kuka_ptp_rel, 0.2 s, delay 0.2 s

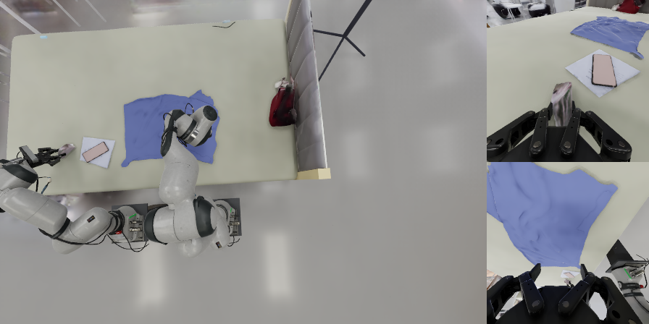R joints -67 -6 71 -137 52 125 58, 479 -141 227, 1 57 -82, -100 0 -1, 89. L joints 37 51 27 -94 -66 103 146, 444 725 34, 45 -54 -70, -76 -65 1, 43. Camera 183 -469 1315, 10 0 -100, -6 -100 -1

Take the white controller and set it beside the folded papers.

R: PTP_REL {A1 0.00, A2 0.13, A3 0.00, A4 0.00, A5 0.00, A6 0.03, A7 0.00}
R: GRIP(89.2)
L: PTP_REL {A1 -0.05, A2 -0.01, A3 0.08, A4 0.01, A5 -0.03, A6 -0.06, A7 0.02}
L: GRIP(2.5)
